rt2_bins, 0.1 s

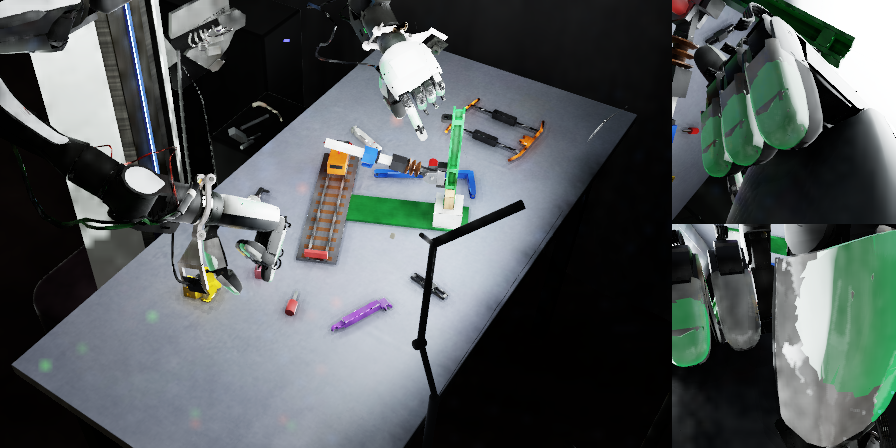R 440 -272 135, -1 0 -100, -50 -87 0, 33, tips 34 101 73, 35 44 78, 22 75 8, 38 73 -4, 53 71 -16. L 468 168 175, 1 -18 -98, 84 -54 11, 65, tips 24 -118 81, 24 -28 84, 19 -74 16, 36 -73 4, 52 -73 -7. Camera 999 -866 1044, -40 59 -70, 83 56 0

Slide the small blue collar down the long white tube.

0 128 128 128 128 128 128 156 128 128 128 128 128 128 128 128 128 128 128 128 128 128 128 129 134 126 122 132 138 61 128 128 128 128 128 128 128 128 128 128 128 128 128 128 128
